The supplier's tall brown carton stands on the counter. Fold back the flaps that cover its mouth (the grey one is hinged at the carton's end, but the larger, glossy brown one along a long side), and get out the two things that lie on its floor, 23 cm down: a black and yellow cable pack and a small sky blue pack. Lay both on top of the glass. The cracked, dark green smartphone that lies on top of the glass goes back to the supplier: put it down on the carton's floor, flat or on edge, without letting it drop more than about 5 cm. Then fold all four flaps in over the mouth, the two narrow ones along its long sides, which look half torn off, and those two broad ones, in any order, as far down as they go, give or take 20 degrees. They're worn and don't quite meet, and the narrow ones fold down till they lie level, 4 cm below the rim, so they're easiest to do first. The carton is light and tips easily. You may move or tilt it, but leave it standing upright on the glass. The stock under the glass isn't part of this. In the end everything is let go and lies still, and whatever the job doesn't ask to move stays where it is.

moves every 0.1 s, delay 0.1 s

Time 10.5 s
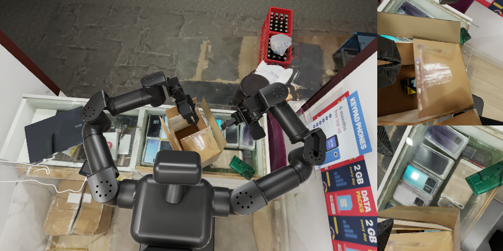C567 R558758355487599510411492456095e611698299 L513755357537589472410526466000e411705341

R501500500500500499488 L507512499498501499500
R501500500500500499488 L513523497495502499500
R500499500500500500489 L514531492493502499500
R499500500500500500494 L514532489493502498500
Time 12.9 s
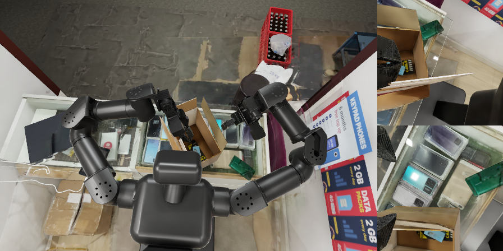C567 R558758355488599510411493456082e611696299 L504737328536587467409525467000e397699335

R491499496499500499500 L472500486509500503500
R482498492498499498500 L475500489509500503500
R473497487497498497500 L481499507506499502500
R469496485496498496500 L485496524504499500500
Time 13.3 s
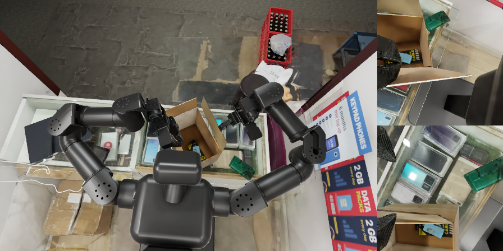C567 R554757353489599507410493456082e610695301 L493737324533592477408525470000e388697329

R469496485496497496500 L485497530503497499500
R471497487497497496500 L482501527502497499500
R470498486497498496500 L477509520502497500500
R468498484496498496500 L472516516502497500500
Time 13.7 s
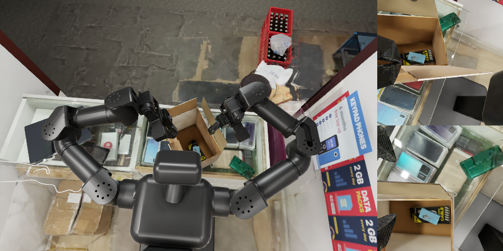C567 R541756348494600501411495455082e605691307 L486737334534592482409528469000e383698325

R474498487497498496500e483485515 L477515510
R475502488497498496500e482486515 L477516508501498500500
R474504487497498496500 L475517509502497500500
R481504490498498498500 L483513505
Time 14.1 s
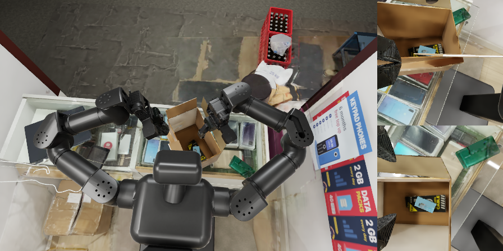C567 R530756342499600496411498454082e599687313 L476743339535593486410529467000e376700318

R485505492498498498500 L486511503501499500500
R485507492498499498500 L485510505
R485508491498499498500 L485510505501498500500
R488507492e489494507 L488509505
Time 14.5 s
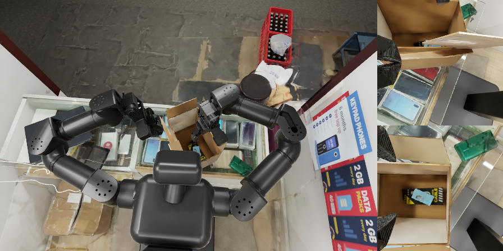C567 R524758339502600494412499453082e594686317 L470747342535593488411530466000e372702312

R490506493498499499500e490493506 L491508502
R494503497 L493506502501499499500
R494503497 L493505503
R494503497499499499500 L494504502
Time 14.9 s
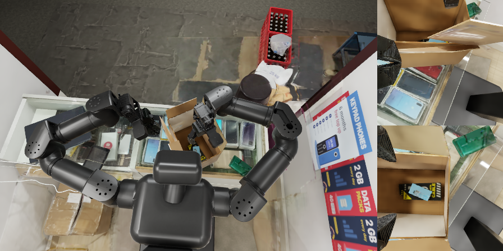C567 R520760337503600492412499452082e591684319 L467749343536593490411531465000e369703308

R494503497 L495504502
R494503497 L494504502
R495503497 L494504502
R497503497 L497503502
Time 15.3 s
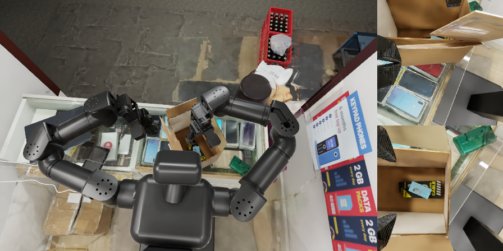C567 R518761337504600491412500452082e589684321 L464750344536593490411531466000e368703307

R499502498 L499502501
hold
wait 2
R500514499499500499500
R500527499
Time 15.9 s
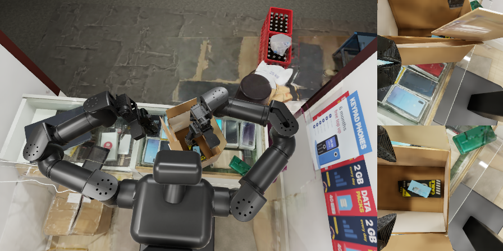C567 R517762336504600491413500452082e588685321 L464751344536593490412531465000e368703306

R500536498
R500537497499500499500
R500536496
R500536496498499499500
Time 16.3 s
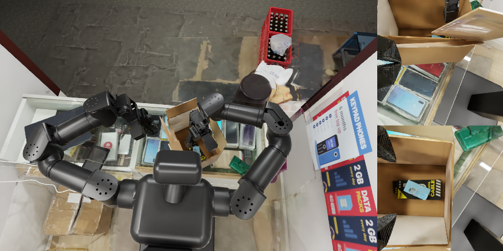C567 R517776336506599491413501451082e587692323 L464751344536593490412531465000e368703306

R500537496
R500537496498500499500e495529503
R500537496e495530502
R499537496498500499500
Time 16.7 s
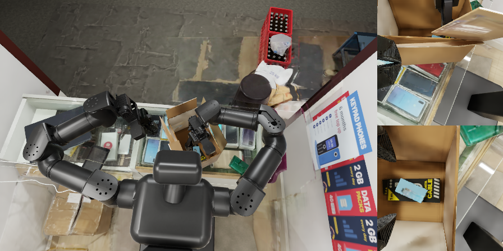C567 R518790336507599491413502451082e586701324 L464751344536593490412531465000e368703306

R499537496
R500525496
R500524496
R499527500
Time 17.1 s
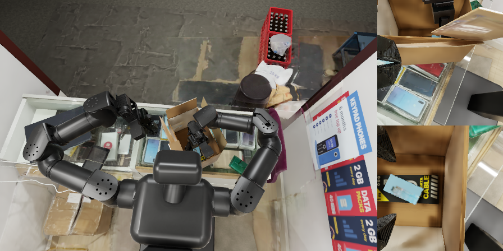C567 R517803335508599489413502451082e584710325 L464751344536593490412531465000e368703306

R500529497
R501523497498500499500
R501513498
R500510499e498511498
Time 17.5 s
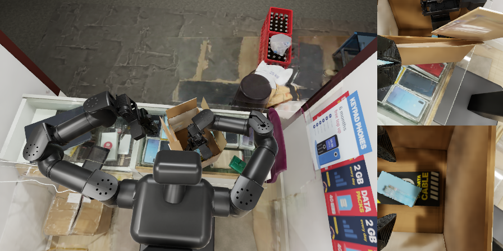C567 R517812335508599488413502451082e581715325 L464751344536593490412531465000e368703306

R500511499e499512497
R499509498
R499507499
R499507501
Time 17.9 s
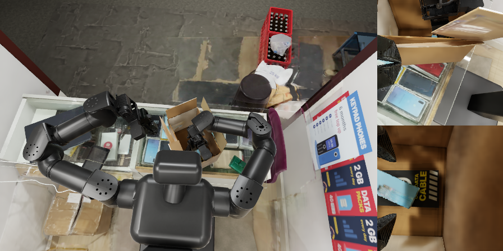C567 R518816334509599488413502451082e581718324 L464751344536593490412531465000e368703306

R499507500
R500506500
R500504499
R500505499
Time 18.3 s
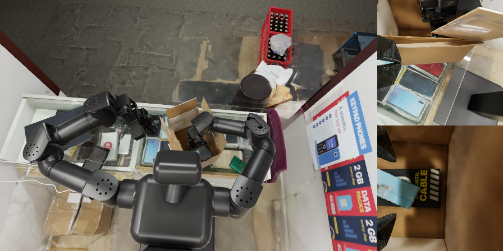C567 R517818335509599488413502451082e580720324 L464751344536593490412531465000e368703306

R500506500
R501505500
R501502499
hold
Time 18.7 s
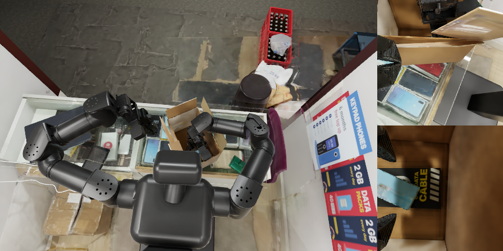C567 R517820335509599488413502451082e580720324 L464751344536593490412531465000e368703306

hold
hold
R500500500500500500463
R500500500500500500463
R500500500500500500469
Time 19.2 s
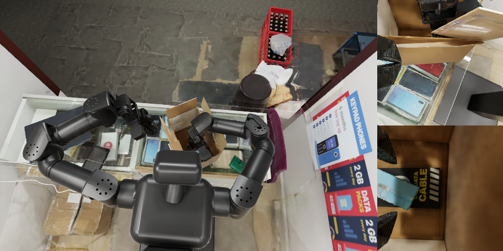C567 R517820335509599488413502451068e580721324 L464751344536593490412531465000e368703306

R501500500500500500486
R501500500500500500490
R501500500500500500490
R500483501500500500490
R499465502
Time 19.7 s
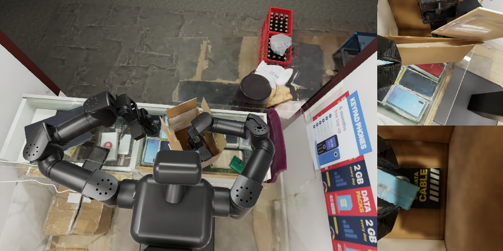C567 R517819334509599487413501451056e580719324 L464751344536593490412531465000e368703306

R497448508
R497440510
R498441510502501500490
R499444509502502500490
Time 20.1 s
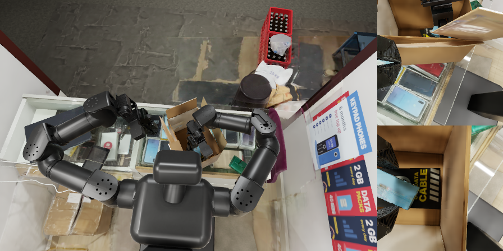C567 R517800334509599486413501451056e583710325 L464751344536593490412531465000e368703306

R499442508502502500490e509472498
R499439508503503501490e509469496
R500444508502503501490
R504450509
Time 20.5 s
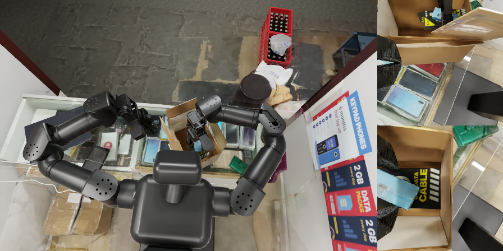C567 R517777335509599486411501454056e586698324 L464751344536593490412531465000e368703306

R507454510
R510454511502501501490
R512459512e506465490
R512463512e504465489
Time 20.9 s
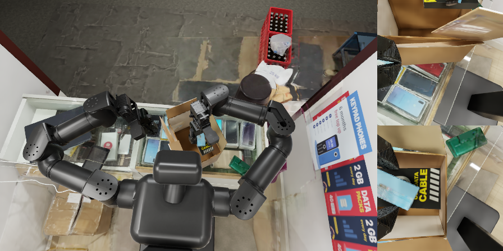C567 R520760337508599485411501455056e588688322 L464751344536593490412531465000e368703306

R509477510
R503491506
hold
hold
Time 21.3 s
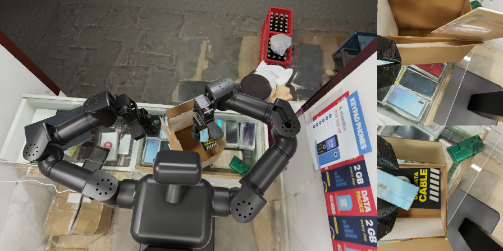C567 R523753339508599487411501455056e589681320 L464751344536593490412531465000e368703306

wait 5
R514500506500502500490
R527500513
R531501515500504500490
R531502514500505500490e510492490
R533502514499504500490e508490490
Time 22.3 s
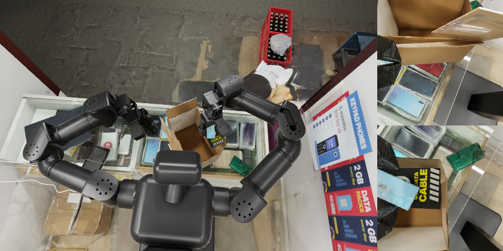C567 R533752344507599487409501458056e593681317 L464751344536593490412531465000e368703306

R534498518501504499490
R532499517500505500490
R533500516500504500490
R533501515500504500490
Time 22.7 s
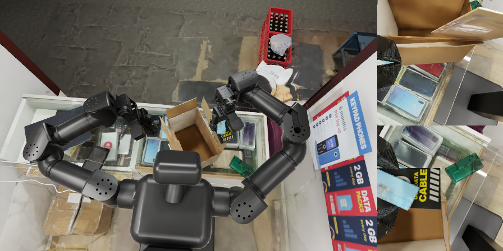C567 R546752350507599487407502462056e596679313 L464751344536593490412531465000e368703306

R532504514500504500490e502497497
R532505515499505500490e500496499
R530507515500505499490
R526512513500505499490
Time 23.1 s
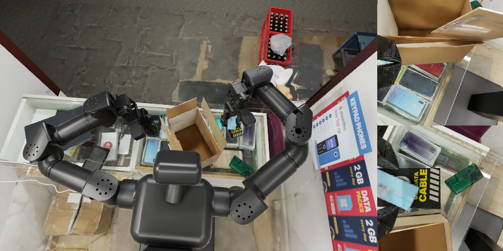C567 R559753356506599486406501467056e598680312 L464751344536593490412531465000e368703306

R520521509499504500490
R516526507500504500490
R508533503499504501490
R503537501499505501490
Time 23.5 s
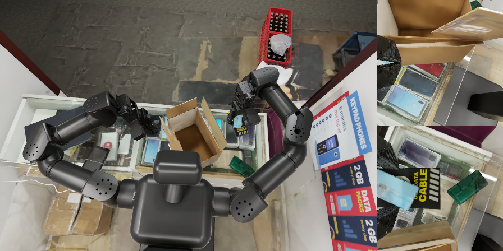C567 R568761360507599487404503472056e599686313 L464751344536593490412531465000e368703306

R500539498499504501490
R498538497499504501490
R497538496499504501490
R496538496499503501490
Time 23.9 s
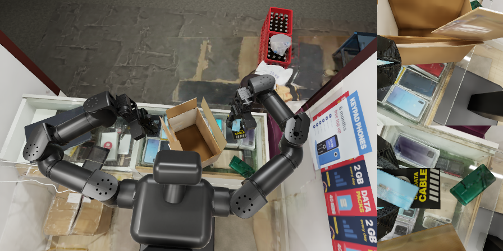C567 R569776360505599487402503478056e600696313 L464751344536593490412531465000e368703306

R497539496499502501490
R497539497499503501490
R497539497
R497539497
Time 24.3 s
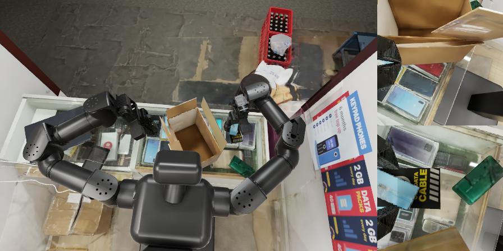C567 R569790360505599487402502482056e600705313 L464751344536593490412531465000e368703306

R496539497499502500490
R496526497
R496526497
R498529500
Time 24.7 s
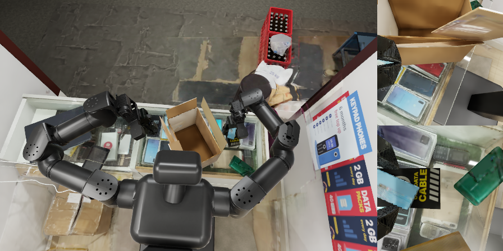C567 R568803360505599486401502484056e598712313 L464751344536593490412531465000e368703306

R497530497e492510504
R497524498e493506504
R499512499
R498510500
